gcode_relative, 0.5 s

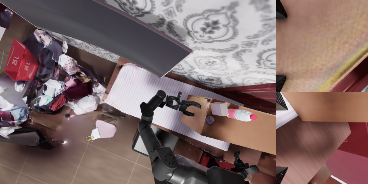R 171 -557 204, 54 -49 -69, -58 -81 13, 103. L 362 -5 340, 6 -100 7, 63 9 77, 103. Camera 270 483 1433, 4 2 -100, 40 -91 0

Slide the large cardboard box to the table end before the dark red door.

T1 G91 G1 X0.0 Y0.0 Z0.0 A0.0 B0.0 C0.0 S102.8
T2 G91 G1 X3.1 Y-9.5 Z2.9 A-0.3 B-0.5 C-0.3 S102.6
